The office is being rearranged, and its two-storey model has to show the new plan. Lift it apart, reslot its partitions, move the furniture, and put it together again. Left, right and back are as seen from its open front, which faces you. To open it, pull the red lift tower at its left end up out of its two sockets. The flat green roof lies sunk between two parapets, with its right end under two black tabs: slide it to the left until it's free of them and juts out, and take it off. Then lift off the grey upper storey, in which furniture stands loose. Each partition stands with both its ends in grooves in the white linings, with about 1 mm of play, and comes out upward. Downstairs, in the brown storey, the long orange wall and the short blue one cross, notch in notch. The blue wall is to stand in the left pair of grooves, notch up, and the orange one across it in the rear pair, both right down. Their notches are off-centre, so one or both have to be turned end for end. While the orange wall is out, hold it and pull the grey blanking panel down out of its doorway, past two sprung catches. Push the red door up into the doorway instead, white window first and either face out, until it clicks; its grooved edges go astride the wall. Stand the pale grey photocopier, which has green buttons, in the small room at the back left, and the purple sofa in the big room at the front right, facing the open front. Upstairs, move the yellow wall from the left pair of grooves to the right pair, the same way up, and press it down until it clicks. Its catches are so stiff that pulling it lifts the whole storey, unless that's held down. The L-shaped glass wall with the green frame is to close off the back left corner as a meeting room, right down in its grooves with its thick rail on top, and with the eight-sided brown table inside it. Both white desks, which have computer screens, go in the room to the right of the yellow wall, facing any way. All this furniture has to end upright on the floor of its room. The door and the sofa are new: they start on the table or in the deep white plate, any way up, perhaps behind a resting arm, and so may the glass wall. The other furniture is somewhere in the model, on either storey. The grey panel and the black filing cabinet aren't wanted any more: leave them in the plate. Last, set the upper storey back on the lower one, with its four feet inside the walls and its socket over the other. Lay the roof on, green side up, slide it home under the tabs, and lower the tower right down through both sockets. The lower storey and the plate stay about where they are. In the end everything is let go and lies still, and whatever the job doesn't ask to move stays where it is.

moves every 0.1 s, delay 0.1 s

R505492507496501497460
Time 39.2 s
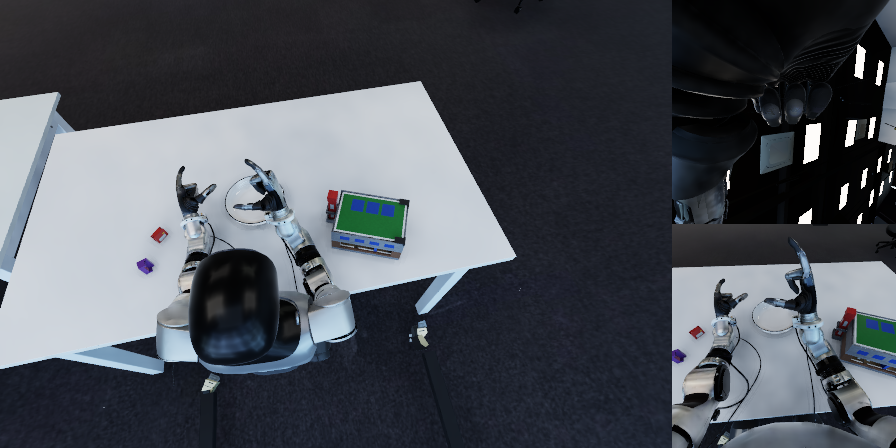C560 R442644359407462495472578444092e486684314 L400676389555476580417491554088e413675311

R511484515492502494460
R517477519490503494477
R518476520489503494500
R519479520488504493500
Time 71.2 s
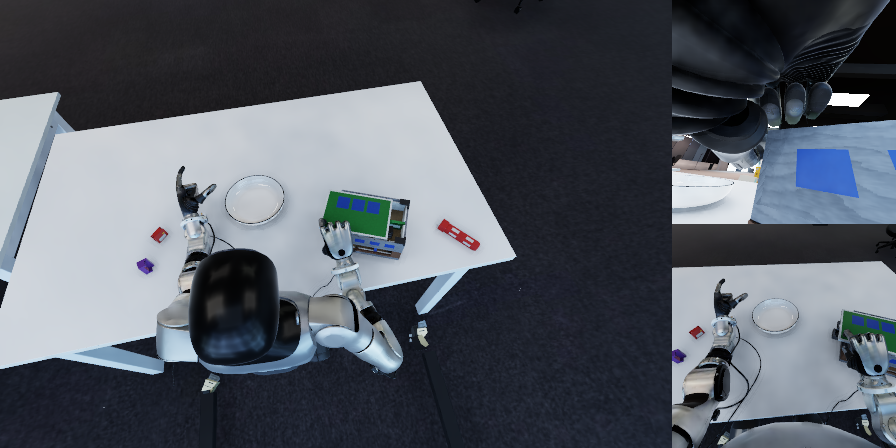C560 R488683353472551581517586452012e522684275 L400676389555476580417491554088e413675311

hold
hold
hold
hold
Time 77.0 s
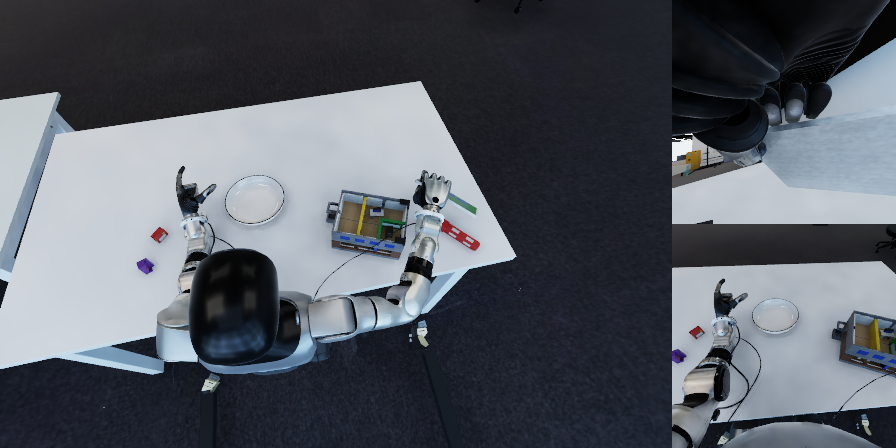C560 R554673380491571570466564431007e533669299 L400676389555476580417491554088e413675311

R518508496498504503498
R516508495498503502498
R516507495498504502498
R514505496498503502498
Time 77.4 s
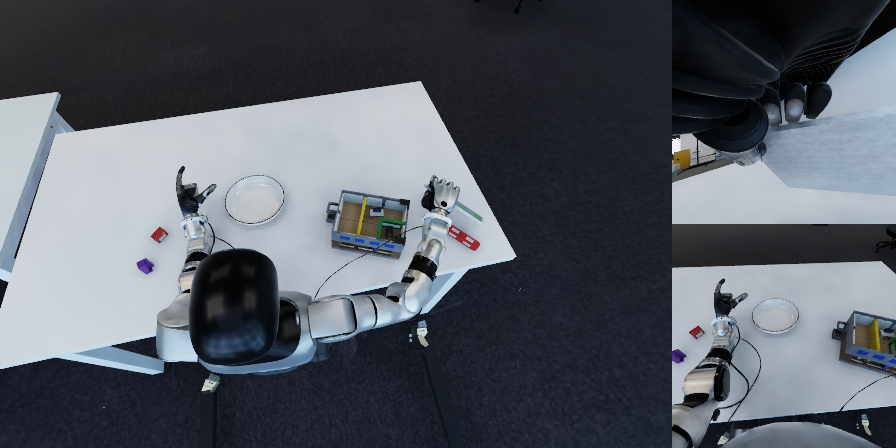C560 R561678379492573568459560431007e533668301 L400676389555476580417491554088e413675311

R511504497499503501498
R509503497499502501498
R509503497
R508503497499502501498
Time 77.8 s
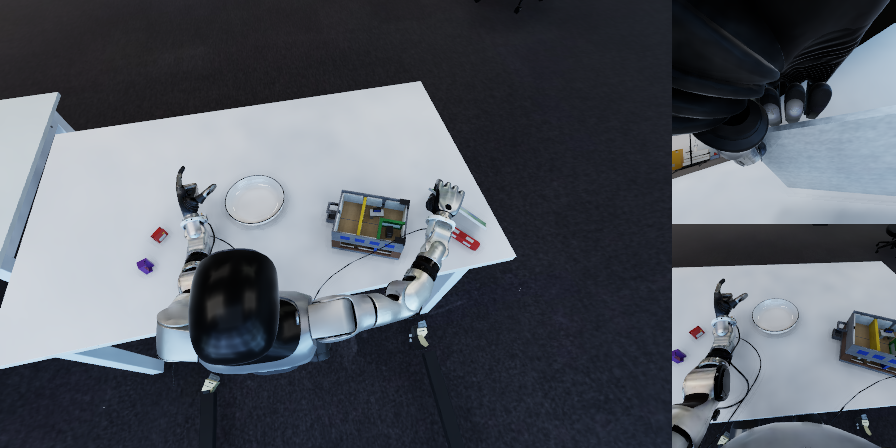C560 R564680378492574567457558431007e533667301 L400676389555476580417491554088e413675311

R509502497
R507501498
R506501498
R503499499
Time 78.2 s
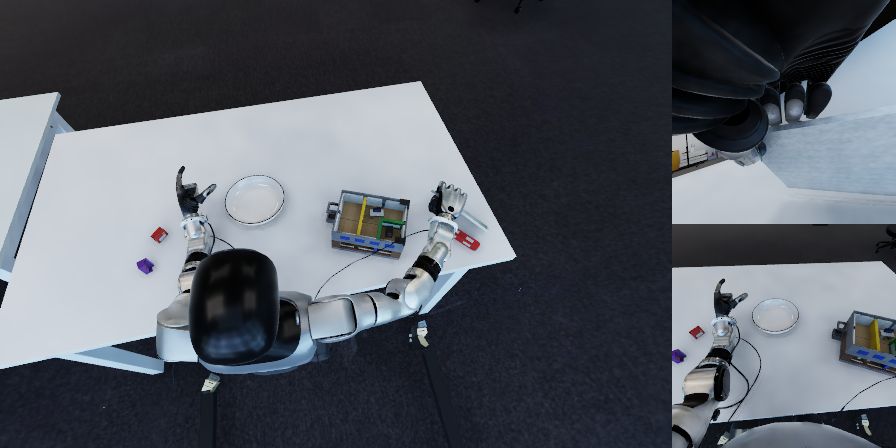C560 R565681377492574567455557431007e533667302 L400676389555476580417491554088e413675311

R502497500
R502497500
R502497500
R502498500
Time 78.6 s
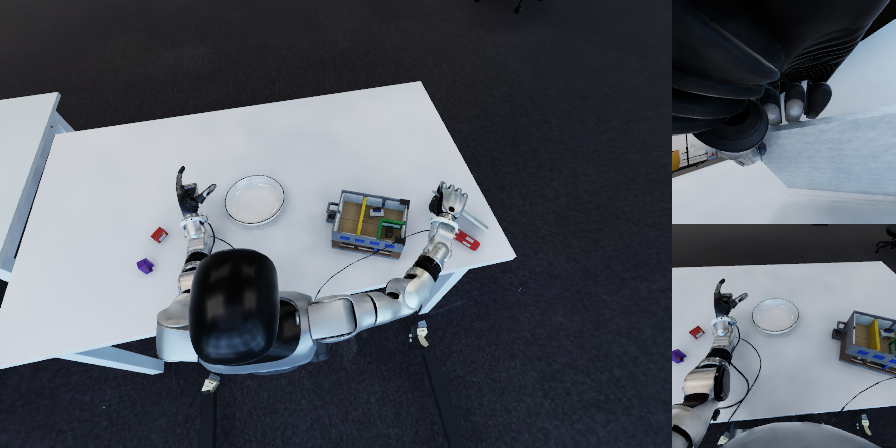C560 R566680377493574567455557431007e533667302 L400676389555476580417491554088e413675311

hold
hold
hold
R500505500
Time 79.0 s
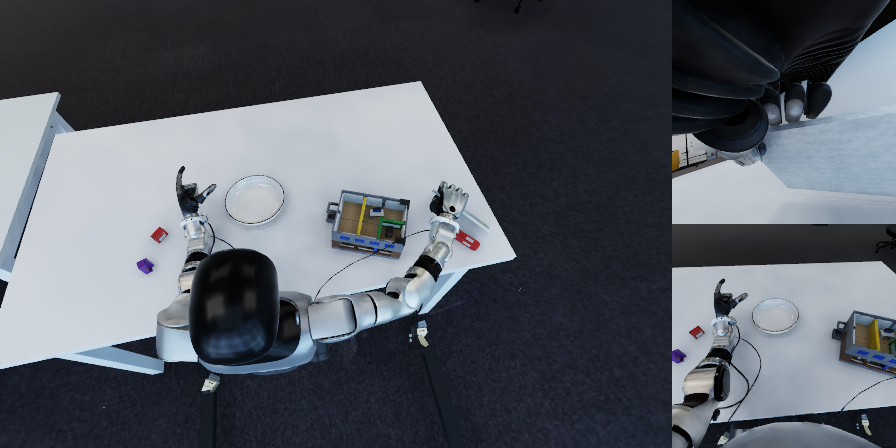C560 R566680377493574567455557431007e533666303 L400676389555476580417491554088e413675311

R500509501
R500513501
R499516501
R498515498498500501514
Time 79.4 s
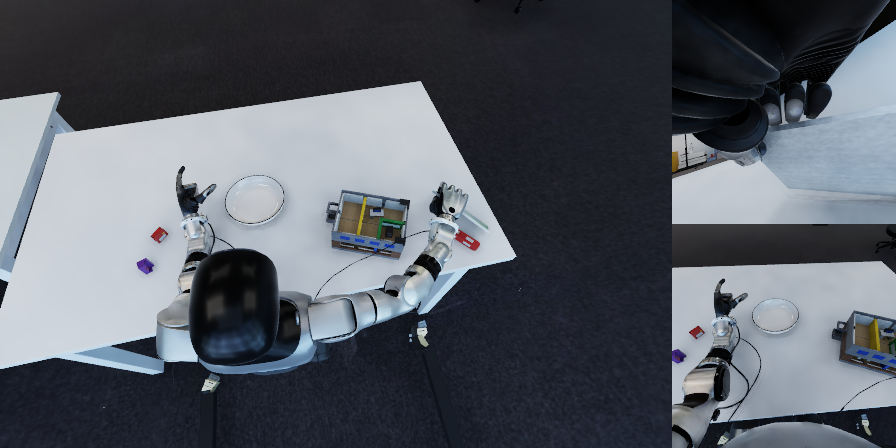C560 R566682378493573568455559433007e533666304 L400676389555476580417491554088e413675311

R496514496498500501507
R494514494498500501505
R492512494
R492511493
